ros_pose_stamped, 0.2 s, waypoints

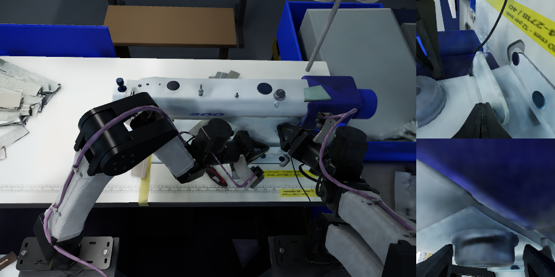R 271 -236 118, 84 37 -41, 1 -75 -66, 57. L 259 -183 62, 27 -91 -30, -9 28 -95, 0. Camera -134 -1 758, 52 -4 -85, -2 -100 4
right_pose: {position: {x: 0.2711, y: -0.2364, z: 0.1179}, orientation: {x: -0.823, y: 0.163, z: -0.446, w: 0.311}}
right_gripper: {position: 0.0574}
left_pose: {position: {x: 0.2593, y: -0.1827, z: 0.0619}, orientation: {x: -0.119, y: 0.796, z: -0.587, w: 0.084}}
left_gripper: {position: 0.0000}

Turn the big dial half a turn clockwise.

right_pose: {position: {x: 0.2710, y: -0.2340, z: 0.1218}, orientation: {x: -0.805, y: 0.193, z: -0.435, w: 0.353}}
right_gripper: {position: 0.0765}
left_pose: {position: {x: 0.2573, y: -0.1809, z: 0.0557}, orientation: {x: -0.124, y: 0.804, z: -0.576, w: 0.077}}
